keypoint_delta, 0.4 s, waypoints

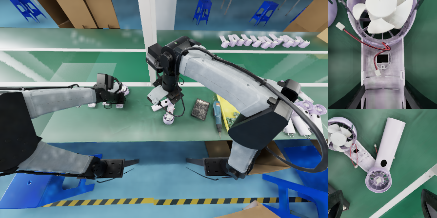R 23 385 276, -4 98 17, -70 -15 70, 91. L -274 521 337, 0 88 48, 100 0 1, 41. Camera 545, 2 89 46, 100 -2 0

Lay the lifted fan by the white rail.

R502502496506499488496506492 L498506504493495510502494509
